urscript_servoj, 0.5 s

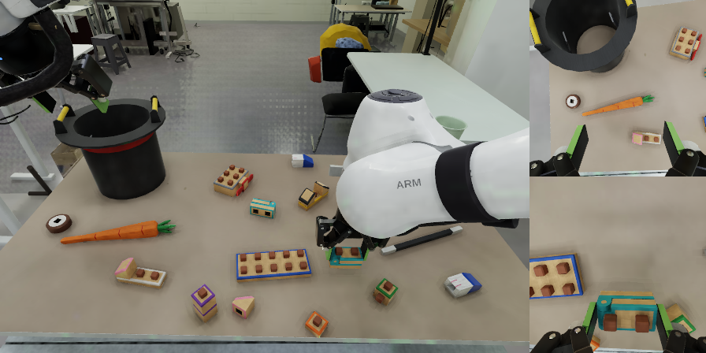R joints 11 -22 28 -154 15 134 30, 306 -167 66, -1 0 -100, -2 -100 0, 63. L joints -9 -50 -6 -143 2 120 -10, 389 309 345, 47 -1 -88, -2 -100 0, 82. Camera -64 7 562, 78 -1 -62, -1 -100 1
servoj([0.1857, -0.3843, 0.4969, -2.6874, 0.2664, 2.3352, 0.5310]) # right
rq_move(60) # right
servoj([-0.1597, -0.8746, -0.1058, -2.4871, 0.0392, 2.0945, -0.1761]) # left
rq_move(0) # left

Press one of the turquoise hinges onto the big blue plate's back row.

servoj([0.2042, -0.3237, 0.5521, -2.5536, 0.2322, 2.2679, 0.5953]) # right
rq_move(184) # right
